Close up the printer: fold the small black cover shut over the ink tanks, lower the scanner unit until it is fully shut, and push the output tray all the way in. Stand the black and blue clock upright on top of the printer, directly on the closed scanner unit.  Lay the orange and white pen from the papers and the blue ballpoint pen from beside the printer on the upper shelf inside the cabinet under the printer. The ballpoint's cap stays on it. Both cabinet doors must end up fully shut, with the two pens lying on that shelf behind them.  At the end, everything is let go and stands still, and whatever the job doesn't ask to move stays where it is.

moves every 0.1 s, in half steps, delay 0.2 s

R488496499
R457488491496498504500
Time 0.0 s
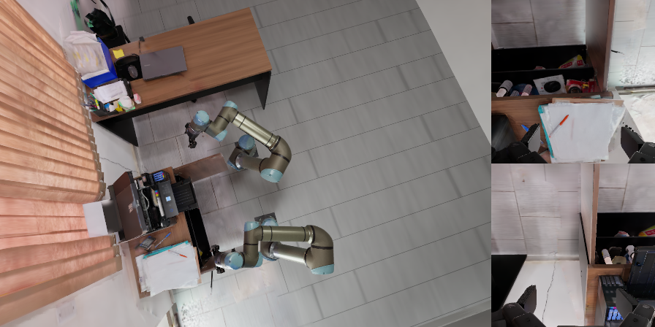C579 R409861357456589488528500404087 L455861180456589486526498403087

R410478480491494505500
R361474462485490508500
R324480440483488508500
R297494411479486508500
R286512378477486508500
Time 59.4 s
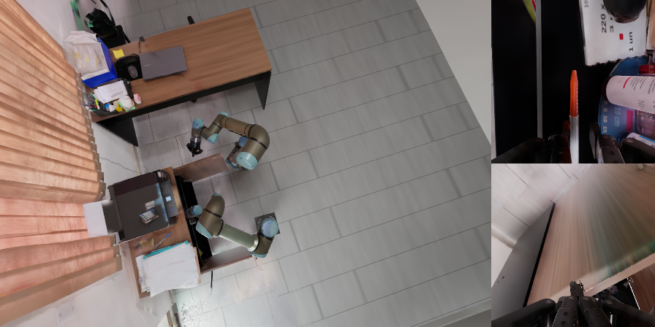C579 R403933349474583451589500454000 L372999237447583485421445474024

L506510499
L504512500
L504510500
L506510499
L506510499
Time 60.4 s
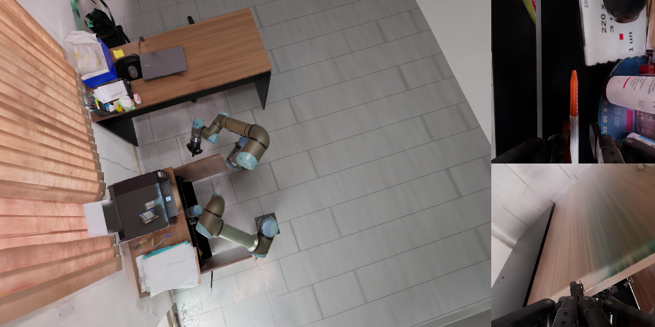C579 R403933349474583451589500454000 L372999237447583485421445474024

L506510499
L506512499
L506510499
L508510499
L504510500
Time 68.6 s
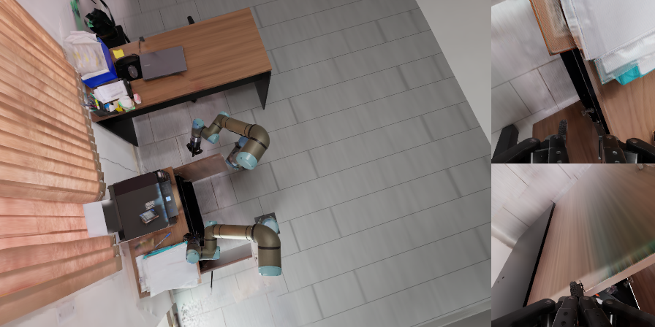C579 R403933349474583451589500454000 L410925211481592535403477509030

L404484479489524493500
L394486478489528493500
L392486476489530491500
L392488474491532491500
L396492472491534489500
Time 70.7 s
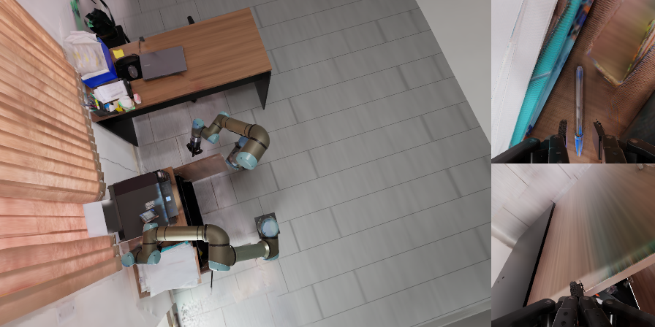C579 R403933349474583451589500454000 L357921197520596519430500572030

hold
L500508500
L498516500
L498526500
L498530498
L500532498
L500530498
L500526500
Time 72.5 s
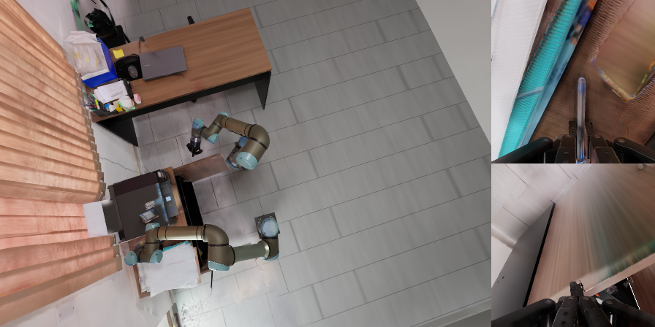C579 R403933349474583451589500454000 L357930196520596519431500572006

L500500500500500500494
L500500500500500500494
hold
hold
hold
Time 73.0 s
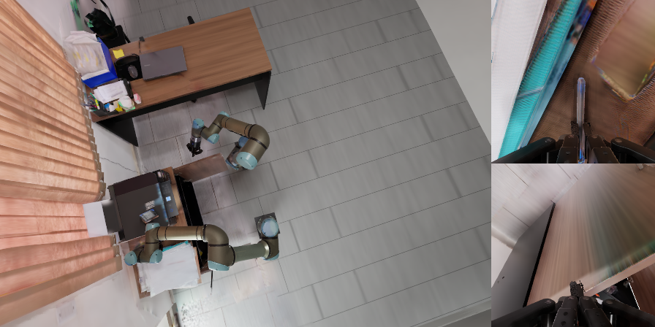C579 R403933349474583451589500454000 L357930196520596519431500572006

hold
L500494500
L500488500
L502476500
L500468500
L500472500
L498470502
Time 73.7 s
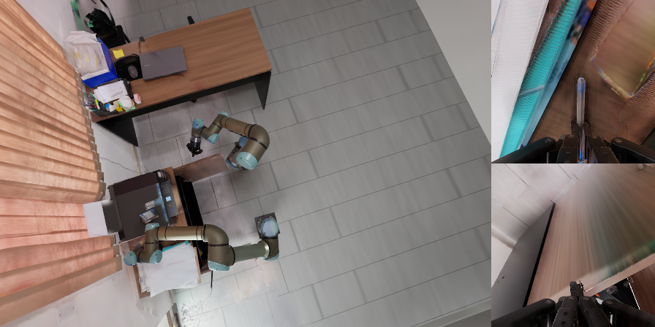C579 R403933349474583451589500454000 L357928196520596519431500572006

L500468500
L500460500
L500460500
L500472500
L498482500
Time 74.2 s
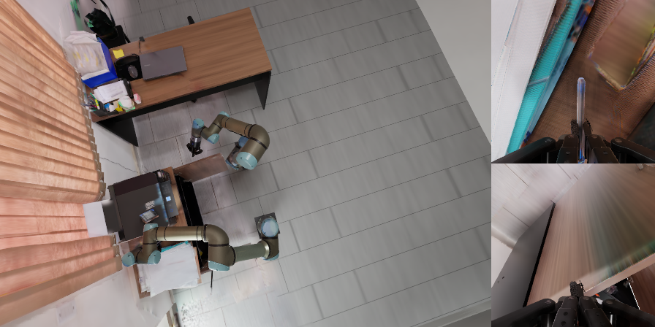C579 R403933349474583451589500454000 L357922196520596519431500572006

L500494500
L500494500
L500496500
L500494500
L500494500
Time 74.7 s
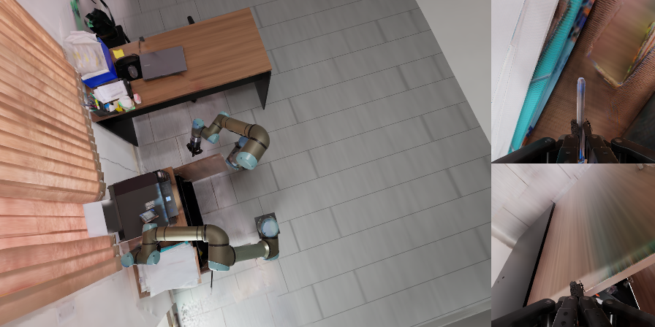C579 R403933349474583451589500454000 L357920196520596519431500572006

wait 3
L502498502
L507494507500496502494
L517490512502488502494
L528486519506482505494
L540482525507476507494
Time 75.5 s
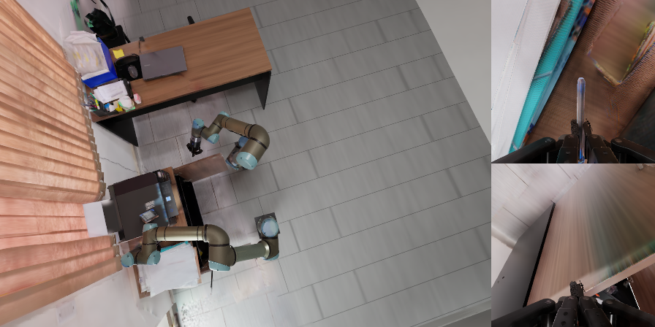C579 R403933349474583451589500454000 L359918198518596520428499569006

L551478526509474509494
L565478529509470509494
L577480533511468509494
L589486536513466508494
L598488537515466508494
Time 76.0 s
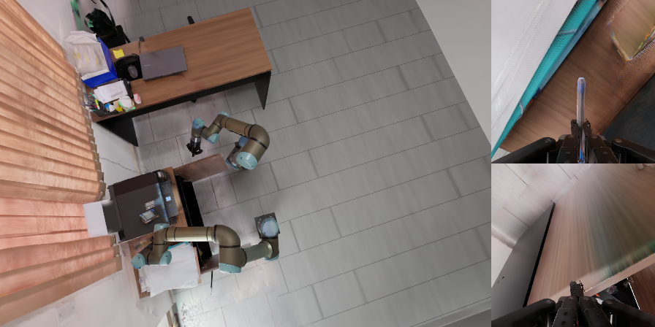C579 R403933349474583451589500454000 L370914203507596529416490553006

L607494536515468508494
L611498534515470508494
L609504532515472506494
L605506530516474504494
L598508525514478502494
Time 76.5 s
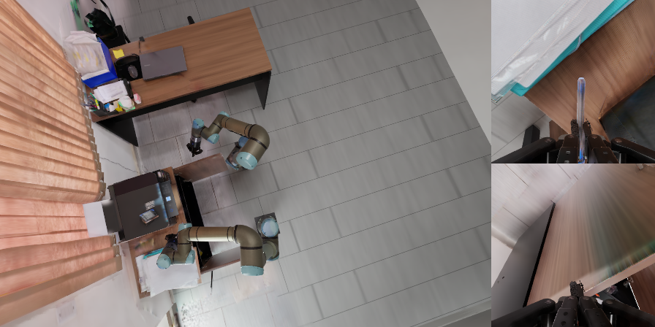C579 R403933349474583451589500454000 L394912211493591540407480529006

L584510521512482501494
L562510517508488501494
L539508510506492501494
L518504504
L506502503
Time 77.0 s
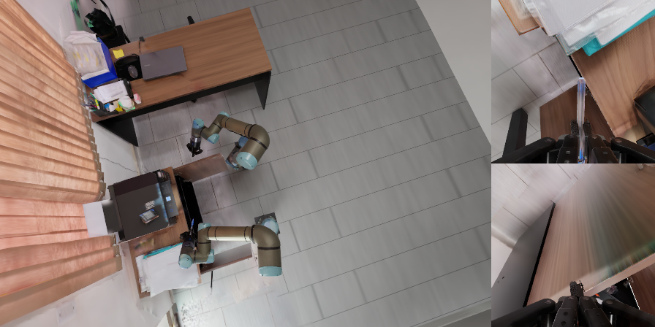C579 R403933349474583451589500454000 L411914216486588546404476515006

hold
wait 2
L499518512498500498494
L493556544494500495494
L488608585491500491494
L494650622487500489494
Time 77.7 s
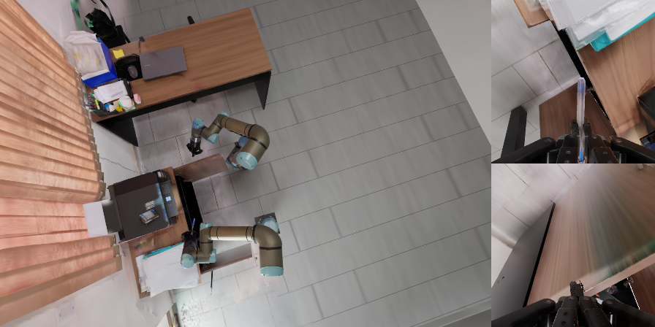C579 R403933349474583451589500454000 L411919221487588545404478515006

L508672642483500486494
L528672644481500488494
L540656631483500492494
L545624604487500494494
L533582566490500497494
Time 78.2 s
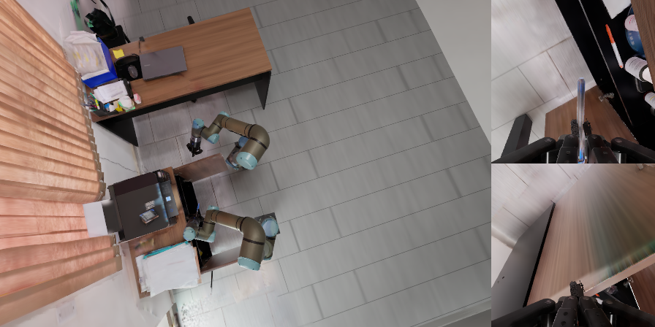C579 R403933349474583451589500454000 L414951248494594534402487517006

L517538528
L506512505
hold
hold
hold
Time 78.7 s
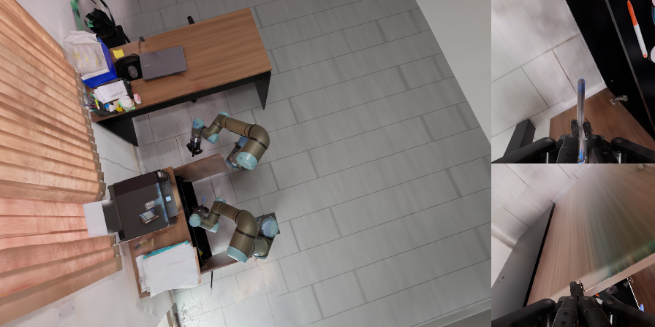C579 R403933349474583451589500454000 L418961256495595531402489517006

L492508503500498502494
L467524510495492508494
L431548524490486513494
L401568539488478521494
L384584551489472527494
L379592561490468533494
L382596565494464536494
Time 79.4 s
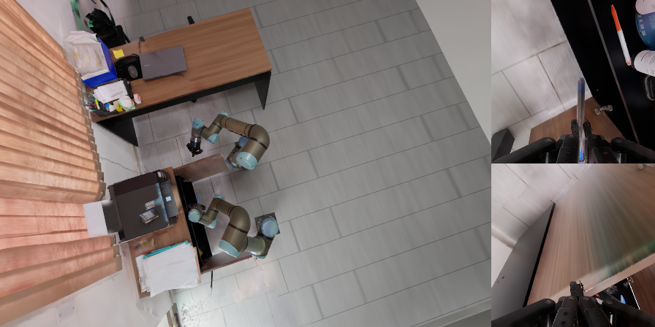C579 R403933349474583451589500454000 L403972262480595523403478506006

L396592565498464536494
L415586559504464535494
L436572551507470531494
L458556538507476525494
L475536523504484517494
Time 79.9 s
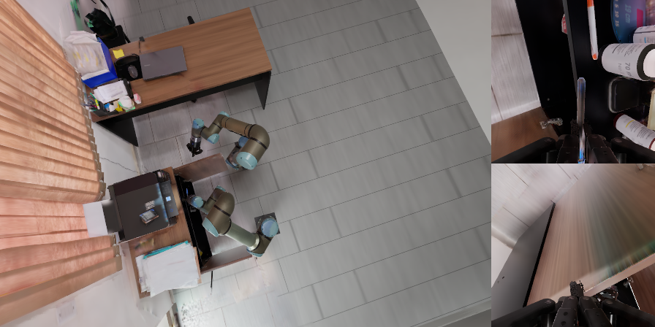C579 R403933349474583451589500454000 L379993277448585512415451479006

L489518511501492508494
L498506504
hold
hold
hold
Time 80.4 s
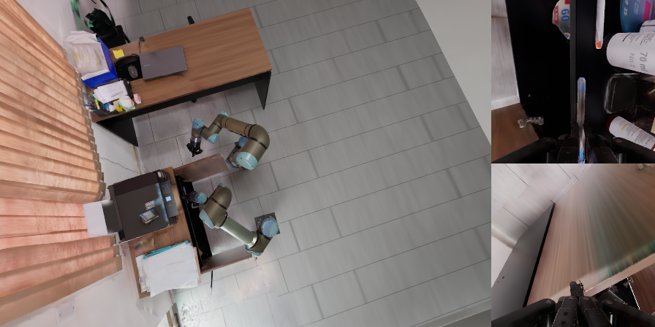C579 R403933349474583451589500454000 L377996279443581510419447474006

L490506499
L481512494
L473514491
L473516491
L473516491
L471516491
L473516491
L473516493
